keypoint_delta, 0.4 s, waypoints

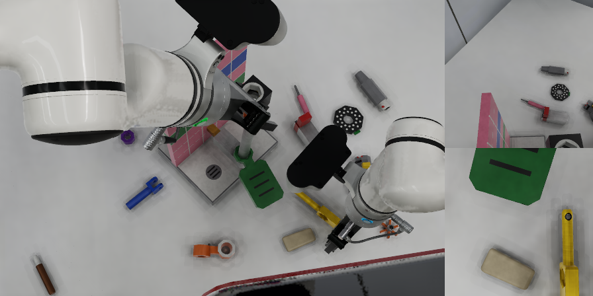R 190 817 177, 1 100 0, 67 0 75, 49. L 28 547 267, 34 86 38, 72 2 -69, 30. Camera 831, 0 93 36, 100 0 0

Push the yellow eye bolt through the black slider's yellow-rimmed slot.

R500500499530501537465501464 L500500500479499521522500479
